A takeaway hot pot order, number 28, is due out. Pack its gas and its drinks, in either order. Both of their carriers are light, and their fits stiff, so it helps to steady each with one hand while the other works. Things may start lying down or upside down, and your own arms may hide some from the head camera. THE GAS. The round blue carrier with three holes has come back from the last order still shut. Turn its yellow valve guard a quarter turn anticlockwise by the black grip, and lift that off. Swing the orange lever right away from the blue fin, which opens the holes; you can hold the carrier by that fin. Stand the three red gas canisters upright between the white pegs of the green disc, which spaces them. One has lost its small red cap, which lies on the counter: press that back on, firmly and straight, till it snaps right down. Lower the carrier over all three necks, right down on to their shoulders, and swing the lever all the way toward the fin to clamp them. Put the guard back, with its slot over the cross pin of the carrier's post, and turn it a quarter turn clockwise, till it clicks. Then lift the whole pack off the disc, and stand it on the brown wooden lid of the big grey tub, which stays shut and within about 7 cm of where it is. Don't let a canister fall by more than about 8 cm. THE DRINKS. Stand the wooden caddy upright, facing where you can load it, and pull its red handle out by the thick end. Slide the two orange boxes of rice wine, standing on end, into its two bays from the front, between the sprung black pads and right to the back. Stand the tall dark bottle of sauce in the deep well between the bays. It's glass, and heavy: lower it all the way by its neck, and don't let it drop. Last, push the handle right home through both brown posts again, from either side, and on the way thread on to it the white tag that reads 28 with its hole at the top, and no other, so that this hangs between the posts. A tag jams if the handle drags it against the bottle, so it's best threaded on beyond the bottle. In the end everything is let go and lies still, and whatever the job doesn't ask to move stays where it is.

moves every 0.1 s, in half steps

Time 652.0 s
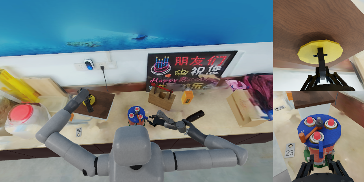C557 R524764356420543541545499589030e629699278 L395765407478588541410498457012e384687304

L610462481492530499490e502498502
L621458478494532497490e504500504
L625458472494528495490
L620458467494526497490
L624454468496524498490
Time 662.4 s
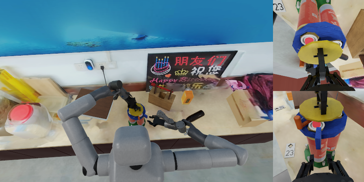C557 R524764356420543541545499589030e629699278 L501741369549586483536498593012e413672325

L508484497
L508486499
L506486499
L506486499
L506486499
L506486499
L508488499
L506490499
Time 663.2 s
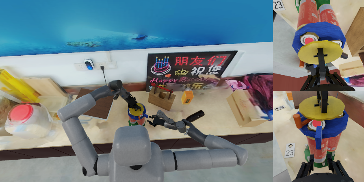C557 R524764356420543541545499589030e629699278 L502740369550585483536498593012e413672325

L502496498
L502496500
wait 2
L502484498
L502474498
L493462511502494498490
L482458520500488500490
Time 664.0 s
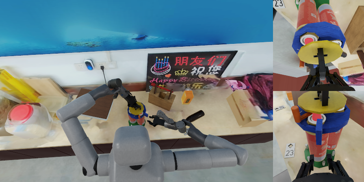C557 R524764356420543541545499589030e629699278 L501736369550585483535498593012e412670324

L460454536500478500490
L447454549500470500490
L433456552500466500490e475476467
L429456547500466500490e475476465
L423456545502466502490
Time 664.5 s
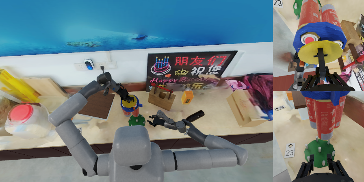C557 R524764356420543541545499589030e629699278 L486724380552585497509499600012e407665317

L420460542500466500490
L418462536500468500490
L416464534500466500490
L415468532500466500490
L413470532500468500490
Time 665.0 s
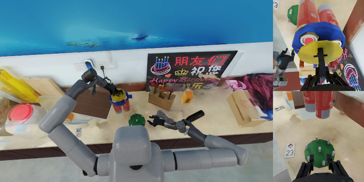C557 R524764356420543541545499589030e629699278 L466715389551585511479499598012e399664309

L411474532500468502490
L409476529500466502490
L407482525500468500490
L405484525500468500490
L405490525500468500490
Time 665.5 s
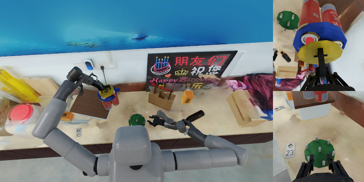C557 R524764356420543541545499589030e629699278 L445711395546586523455500589012e394664303

L407492523500470502490
L405498523500470502490
L406500521500470500490
L408506521500472500490
L410510521500474502490
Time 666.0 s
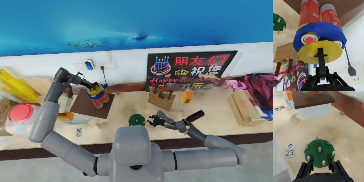C557 R524764356420543541545499589030e629699278 L420711401538586534432500574012e390667300

L424512517500478502490e486522499
L439516512500482502490e486524501
L465510509500488498490
L479504506500492500490
L490500503
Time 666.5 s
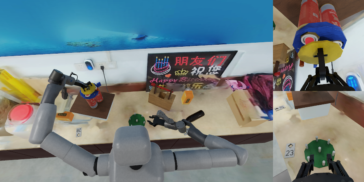C557 R524764356420543541545499589030e629699278 L409714403532586538424500565012e388670299

L496500502
hold
hold
hold
hold
hold
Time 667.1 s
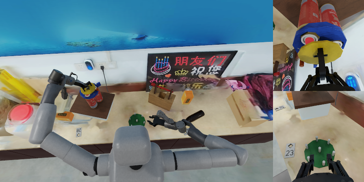C557 R524764356420543541545499589030e629699278 L408714403532586539423500564012e388670299

hold
hold
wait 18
L500510500
L500522500
L502530498
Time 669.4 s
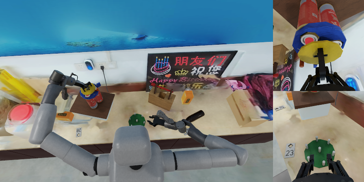C557 R524764356420543541545499589030e629699278 L408716404531587539423499564012e387671299

L504532498
L504524498
L504518496
L502512498
L502510498
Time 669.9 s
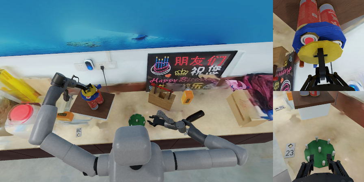C557 R524764356420543541545499589030e629699278 L408721404531587539423499564012e386673299

L502504498
L502504498
L502504498
L502504498
L502504498
L502504498
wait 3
L498502500498500500523
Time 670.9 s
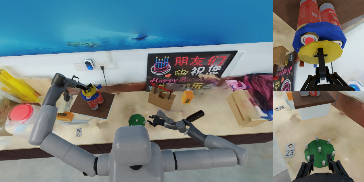C557 R524764356420543541545499589030e629699278 L408721404532586539424500564013e386673299

L498502500498500500523
L498504498498500500518
L498508498
L496508498
L496510498
L496510498
L496510498
L496508498
R503500510506500497500 L496500496
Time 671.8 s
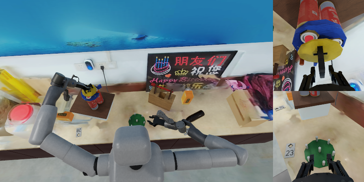C557 R525764356420543541545498589030e629699278 L409720404533586539424500565033e386673299

R506498521515502493500 L496492496
R514494544531502487500 L494480497
R518492558542502482500 L494474499
R519488572550502479500 L494478499
R515484578555500475500 L494488497
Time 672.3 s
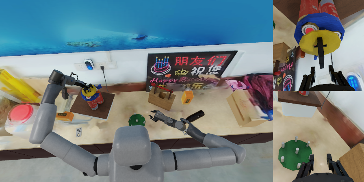C557 R528763367426539555544466583030e629701280 L409714404534586539424500565033e388671300

R509478577555498473500 L492500497
R503476575555496473500 L494506497
R497472570553492471500 L494508497
R493470568551490469500 L494508497
R488462565551488469500 L494508497
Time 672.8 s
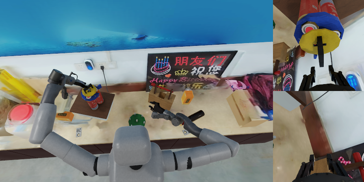C557 R528756387431526568520417552030e627708290 L409713404533586539424500565033e388670300

R482462563551486469500 L494508497
R478458558551484469500 L494508497
R476458556549482467500 L496506498
R473454550547480466500e483524534 L498504500
R471452545547480466500e483524534
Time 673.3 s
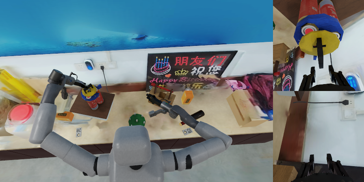C557 R523747399427518566488402514030e624712298 L408714404533586538424500565033e388670300

R472456539545480466500
R472458538544478464500
R477452534546476464500
R481452530546476464500
R489454527544476464500
